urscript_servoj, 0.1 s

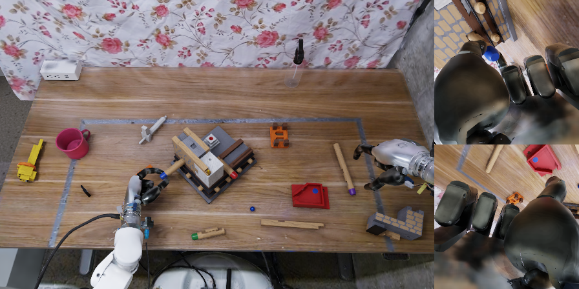R joints -88 -72 43 -109 -5 17 49, 468 -382 271, -3 26 -97, -99 -11 0, 70, tips -6 -132 242, -7 -217 242, 9 -150 145, 31 -152 139, 49 -153 126. L joints 75 26 15 -115 -9 22 25, 532 161 83, 60 -76 -25, 63 64 -43, 17, tips -30 158 223, -30 186 222, -17 159 128, 3 163 122, 21 171 111. Camera 109 -12 1041, 49 1 -87, 2 -100 0
servoj([-1.5354, -1.2599, 0.7571, -1.9005, -0.0950, 0.3014, 0.8498]) # right
rq_move(67) # right
set_thumb([-0.006, -0.132, 0.242]) # right
set_index([-0.007, -0.217, 0.242]) # right
set_middle([0.009, -0.150, 0.145]) # right
set_ring([0.031, -0.152, 0.139]) # right
set_little([0.049, -0.153, 0.126]) # right
servoj([1.3031, 0.4560, 0.2683, -2.0144, -0.1597, 0.3806, 0.4387]) # left
rq_move(210) # left
set_thumb([-0.030, 0.158, 0.223]) # left
set_index([-0.030, 0.186, 0.222]) # left
set_middle([-0.017, 0.159, 0.128]) # left
set_ring([0.003, 0.163, 0.122]) # left
set_little([0.021, 0.171, 0.111]) # left

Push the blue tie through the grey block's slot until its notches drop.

rq_move(64) # right
set_index([-0.006, -0.216, 0.242]) # right
servoj([1.2791, 0.4449, 0.2830, -2.0002, -0.1559, 0.3886, 0.4402]) # left
rq_move(255) # left
